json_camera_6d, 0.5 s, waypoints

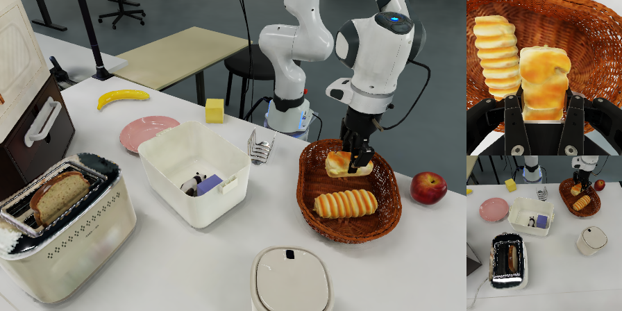R 291 18 795, 0 76 65, -6 -65 76, 50. Camera 626, 0 -76 -65
{"arm": {"position": [0.291, 0.018, 0.795], "rotation": [-0.998, 0.040, -0.044, -0.059, -0.648, 0.760], "gripper": 0.050}}

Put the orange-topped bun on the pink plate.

{"arm": {"position": [0.258, -0.058, 0.746], "rotation": [-0.998, 0.048, -0.049, -0.069, -0.647, 0.759], "gripper": 0.049}}
